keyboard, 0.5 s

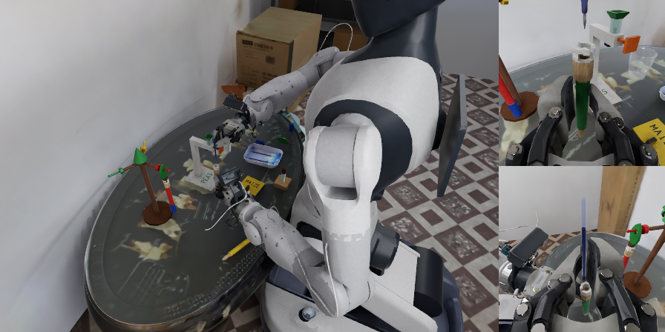R -102 625 754, -54 0 -84, -84 0 54, 3. L -106 759 741, -61 -7 79, 79 0 61, 15. Camera 958, 0 69 72, 100 0 0

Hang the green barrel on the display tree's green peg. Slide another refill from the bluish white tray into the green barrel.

R> a3 f6 w1 x3 L> x15
